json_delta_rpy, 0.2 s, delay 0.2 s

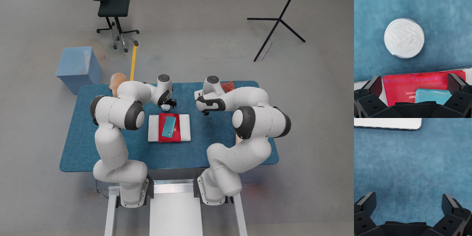R 466 -231 114, 0 1 -100, 100 3 0, 85. L 500 39 92, 0 0 -100, -10 -100 0, 85. Camera -189 -10 1253, 46 -2 -89, -3 -100 1

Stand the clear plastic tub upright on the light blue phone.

{"left": {"position": {"x": 9.3, "y": 2.3, "z": -3.0}, "rotation": {"roll": 0.0, "pitch": -0.2, "yaw": 1.0}}}
